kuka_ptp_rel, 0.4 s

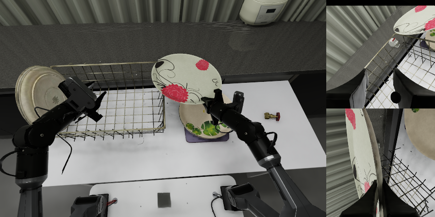R joints 12 64 -51 32 25 65, 340 -178 284, 80 37 -48, -50 -5 -87, 3. L joints -1 65 -79 -31 50 67, 325 201 410, 83 -40 -40, -56 -63 -54, 41. Camera 4 5 865, 47 -3 -88, -6 -100 0

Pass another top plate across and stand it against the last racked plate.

R: PTP_REL {A1 3.40, A2 9.25, A3 -11.78, A4 4.63, A5 7.20, A6 -6.70}
R: GRIP(0.5)
L: PTP_REL {A1 -11.26, A2 -0.90, A3 2.63, A4 9.83, A5 -4.06, A6 -1.07}
L: GRIP(47.3)
